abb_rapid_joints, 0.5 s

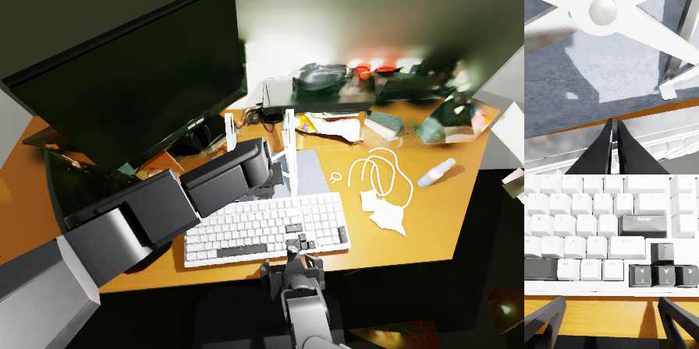R joints 11 14 65 -100 -10 -59 33, 318 -37 24, 66 7 -75, 10 -99 0, 91. L joints 34 -10 -64 77 65 57 -73, 484 5 47, -16 -23 -96, 9 -97 22, 5. Torso joints 18. Base. Camera 218 24 624, 50 0 -87, -1 -100 0
T_ROB_R: MoveAbsJ [10.6,14.5,64.8,-99.8,-9.8,-59.2,33.2], vmax, fine, tool0;
T_ROB_R: g_MoveTo 91.1;
T_ROB_L: MoveAbsJ [34.4,-9.5,-64.0,77.0,64.7,57.1,-72.7], vmax, fine, tool0;
T_ROB_L: g_MoveTo 4.6;
Set_torso [17.6];
Set_base [0.0,0.0,0.0];

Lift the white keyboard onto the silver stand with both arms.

T_ROB_R: MoveAbsJ [11.1,14.7,64.8,-101.1,-8.3,-60.0,31.5], vmax, fine, tool0;
T_ROB_R: g_MoveTo 91.4;
T_ROB_L: MoveAbsJ [35.8,-9.9,-65.1,80.7,63.5,60.7,-73.9], vmax, fine, tool0;
T_ROB_L: g_MoveTo 4.9;
Set_base [-0.1,-0.3,0.0];
